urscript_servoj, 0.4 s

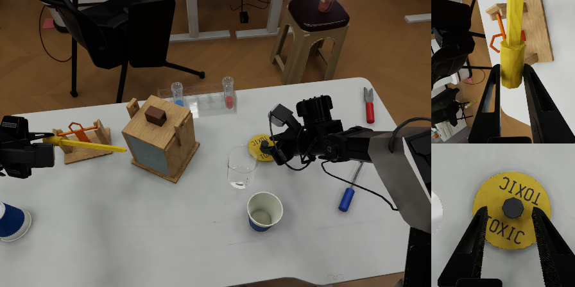R joints 10 125 -71 -1 20 -25, 465 -194 43, 53 46 -71, 65 -76 0, 42. L joints 7 115 -91 26 -25 106, 473 315 168, 60 -39 -69, -69 17 -70, 20. Camera 74 13 688, 54 -9 -84, -16 -99 0
servoj([0.1660, 2.1762, -1.2453, -0.0095, 0.3531, -0.4291]) # right
rq_move(142) # right
servoj([0.1272, 2.0099, -1.5925, 0.4614, -0.4326, 1.8519]) # left
rq_move(200) # left

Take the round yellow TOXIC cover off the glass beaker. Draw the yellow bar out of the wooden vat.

servoj([0.1522, 2.1284, -1.2426, 0.0191, 0.3659, -0.4413]) # right
rq_move(141) # right
servoj([0.0509, 2.0065, -1.5518, 0.6234, -0.2857, 1.8238]) # left
rq_move(255) # left
